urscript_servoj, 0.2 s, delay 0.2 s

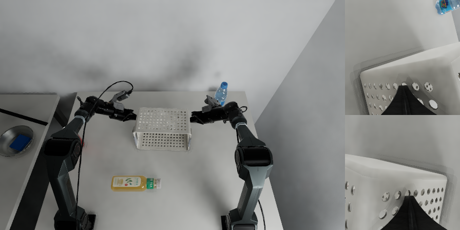R joints -1 115 -83 58 60 -34, 441 -147 119, 24 69 -68, 17 -72 -68, 0. L joints -2 120 -90 -58 59 35, 452 126 119, 22 -72 -65, -24 -69 68, 0. Camera -99 -42 959, 56 -1 -83, 0 -100 2
servoj([-0.0195, 2.0034, -1.4443, 1.0105, 1.0402, -0.5978]) # right
rq_move(255) # right
servoj([-0.0382, 2.0996, -1.5725, -1.0081, 1.0358, 0.6033]) # left
rq_move(255) # left

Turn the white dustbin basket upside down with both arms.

servoj([0.0303, 1.9435, -1.4358, 1.1824, 0.9028, -0.8847]) # right
servoj([-0.0675, 2.0542, -1.5699, -1.2054, 0.9877, 0.8683]) # left
